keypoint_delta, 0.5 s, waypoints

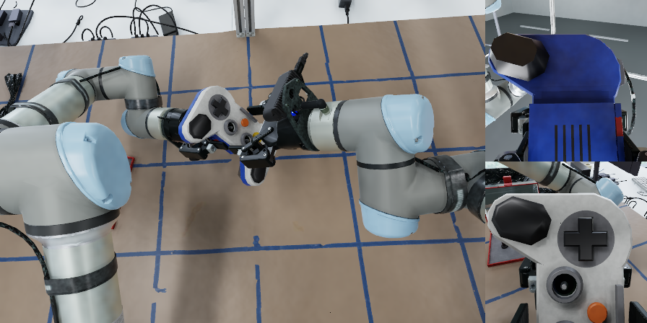R -37 556 321, -76 57 32, 39 0 92, 88. L -51 568 329, 83 -44 -35, 39 0 92, 74. Camera 823, -5 91 42, 100 6 0

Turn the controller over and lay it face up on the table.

R497502502500499501500499501 L500500500484500464515500537
